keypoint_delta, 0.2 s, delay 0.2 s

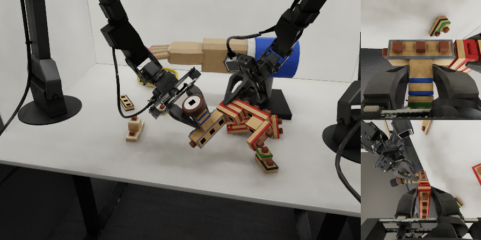R 128 333 631, -66 53 -53, 43 85 30, 31. L 45 347 584, 71 60 -38, 70 -50 51, 31. Camera 476, 0 52 86, 100 0 0

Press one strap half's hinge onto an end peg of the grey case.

R486505492519526502493473483 L507493509485509494530480525
